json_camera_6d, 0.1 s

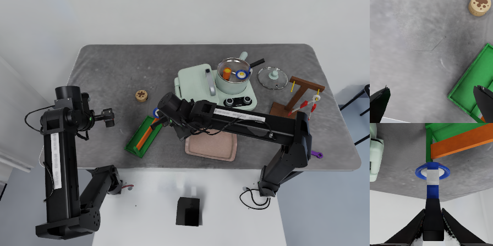R -73 -46 762, -41 -18 89, -82 50 -28, 17. L -320 -4 740, -8 0 100, 98 -18 8, 88. Camera 860, -1 -49 -87
{"right": {"position": [-0.073, -0.046, 0.762], "rotation": [0.396, 0.846, 0.358, -0.820, 0.501, -0.276], "gripper": 0.017}, "left": {"position": [-0.320, -0.004, 0.740], "rotation": [-0.182, -0.983, -0.014, 0.980, -0.182, 0.078], "gripper": 0.088}}

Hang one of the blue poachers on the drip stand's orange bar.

{"right": {"position": [-0.124, -0.012, 0.755], "rotation": [0.503, 0.743, 0.443, -0.652, 0.662, -0.370], "gripper": 0.000}, "left": {"position": [-0.320, -0.004, 0.740], "rotation": [-0.182, -0.983, -0.014, 0.980, -0.182, 0.079], "gripper": 0.088}}
